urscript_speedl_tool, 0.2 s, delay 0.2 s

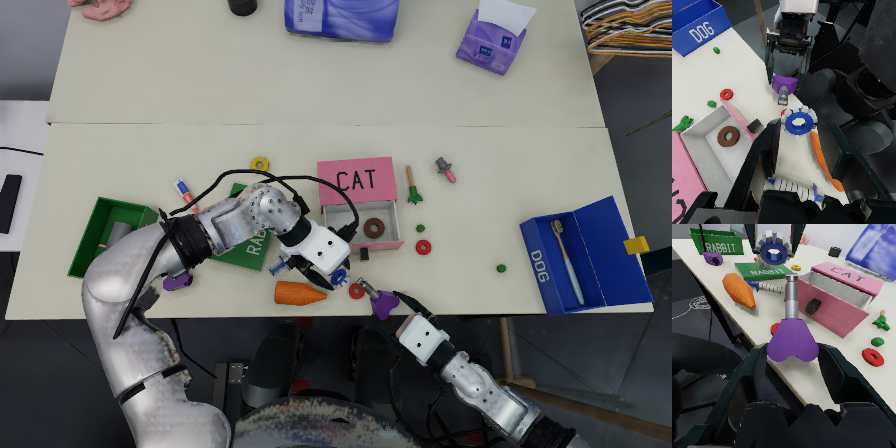R 112 650 34, -61 45 65, 68 -13 72, 51. L 21 589 81, 56 67 -48, -63 -2 -77, 38. Camera 691, 3 96 27, 100 -3 0

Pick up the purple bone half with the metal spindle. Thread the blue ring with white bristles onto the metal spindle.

speedl(in_tool([-0.002, -0.016, 0.003, 0.02, 0.05, -0.03]), a=5) # right
rq_move(224) # right
speedl(in_tool([0.002, 0.001, 0.018, 0.00, 0.00, 0.00]), a=5) # left
rq_move(255) # left
